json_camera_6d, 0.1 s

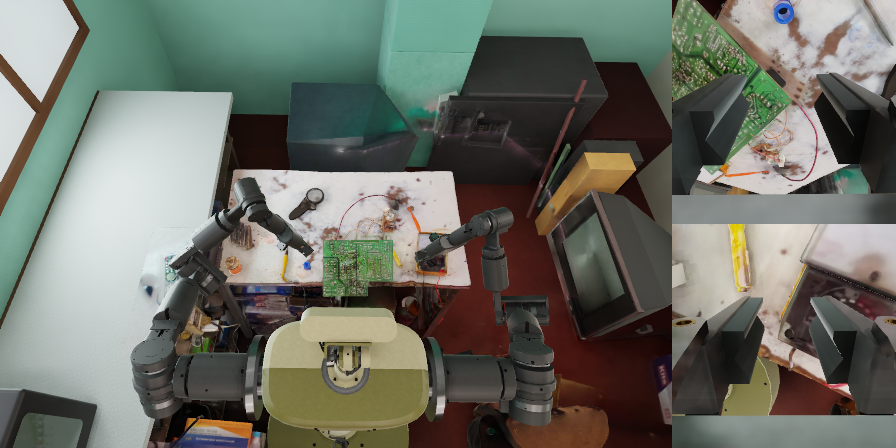R 304 115 1413, -26 33 91, 92 -19 33, 29. L -104 66 1319, 26 27 93, -64 -67 38, 42. Camera 1375, 1 -49 -87
{"right": {"position": [0.304, 0.115, 1.413], "rotation": [-0.285, -0.924, 0.257, 0.924, -0.193, 0.330], "gripper": 0.029}, "left": {"position": [-0.104, 0.066, 1.319], "rotation": [-0.726, 0.687, 0.003, -0.635, -0.673, 0.380], "gripper": 0.042}}

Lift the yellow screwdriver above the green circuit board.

{"right": {"position": [0.255, 0.119, 1.441], "rotation": [-0.341, -0.929, 0.142, 0.875, -0.259, 0.408], "gripper": 0.031}, "left": {"position": [-0.106, 0.068, 1.321], "rotation": [-0.726, 0.688, -0.002, -0.637, -0.672, 0.378], "gripper": 0.043}}
